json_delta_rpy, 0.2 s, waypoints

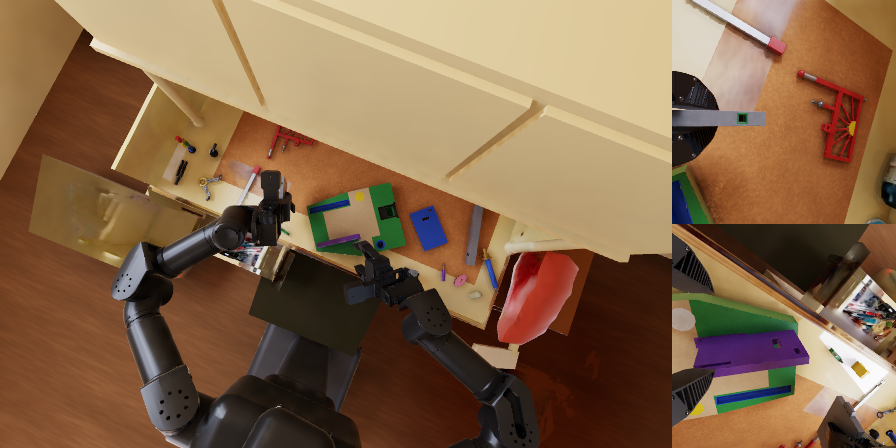R 459 -9 112, 21 54 -82, 77 42 48, 69. L 542 275 101, 46 17 -87, 34 -94 0, 12. Camera 413 46 1126, 11 4 -99, 38 -93 0

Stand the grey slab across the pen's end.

{"right": {"position": {"x": -4.7, "y": -1.1, "z": -2.1}, "rotation": {"roll": 0.8, "pitch": -1.9, "yaw": -1.0}, "grip": 0.75}, "left": {"position": {"x": -0.7, "y": -15.3, "z": -2.4}, "rotation": {"roll": 0.1, "pitch": -0.1, "yaw": 0.9}, "grip": 0.00}}
